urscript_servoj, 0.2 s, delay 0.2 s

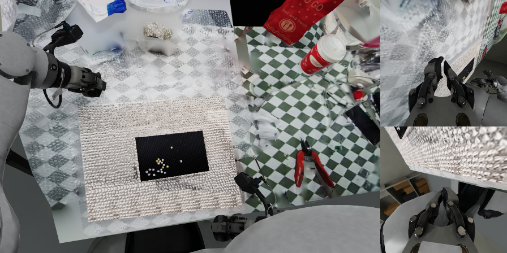R joints -131 -76 77 -127 -43 11 61, 93 -35 41, 7 68 -73, -12 -72 -68, 0. L joints 56 -61 -68 -57 12 -18 -71, 454 226 45, 14 -68 -72, -13 -73 67, 0. Camera 146 207 739, 27 -27 -93, -8 -96 26
servoj([-2.2797, -1.3190, 1.3447, -2.2085, -0.7430, 0.1988, 1.0693]) # right
rq_move(255) # right
servoj([0.9776, -1.0570, -1.1839, -0.9991, 0.2051, -0.3144, -1.2399]) # left
rq_move(255) # left

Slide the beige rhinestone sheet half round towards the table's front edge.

servoj([-2.2628, -1.3249, 1.3446, -2.1600, -0.7387, 0.1737, 1.0518]) # right
servoj([0.9644, -1.0758, -1.1715, -0.9419, 0.2202, -0.3492, -1.2201]) # left
